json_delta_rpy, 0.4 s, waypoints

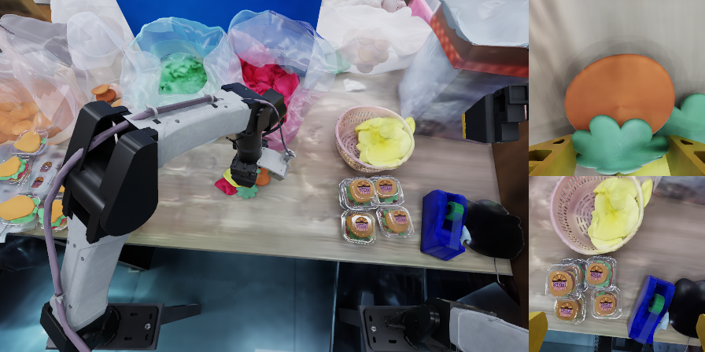R 274 -351 310, 44 0 -90, 3 -100 1, 94. L 355 33 17, -2 1 -100, -96 26 2, 54. Camera 53 -3 569, 46 0 -89, 1 -100 1

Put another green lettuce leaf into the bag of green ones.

{"right": {"position": {"x": 0.0, "y": 0.0, "z": 0.2}}, "left": {"position": {"x": 1.5, "y": -0.2, "z": 73.3}, "rotation": {"roll": 0.1, "pitch": -0.1, "yaw": 0.0}, "grip": 0.53}}
